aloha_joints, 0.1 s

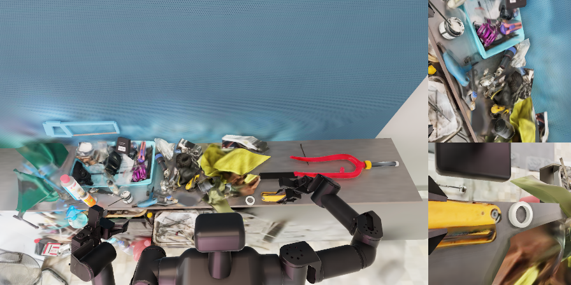R joints -58 -77 81 -98 -29 6 59, 398 -315 205, 1 55 -83, 100 -2 0, 32. L joints 28 24 66 -154 0 74 -87, 257 432 398, 74 -33 -59, -41 -91 0, 107. Camera -128 -3 1482, 57 2 -82, -1 -100 -3
[0.484, 0.425, 1.150, -2.684, -0.001, 1.291, -1.512, 1.00, -1.013, -1.342, 1.406, -1.705, -0.504, 0.103, 1.031, 0.30]

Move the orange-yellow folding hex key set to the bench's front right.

[0.484, 0.425, 1.150, -2.684, -0.001, 1.291, -1.512, 1.00, -1.006, -1.332, 1.410, -1.686, -0.501, 0.087, 1.026, 0.00]
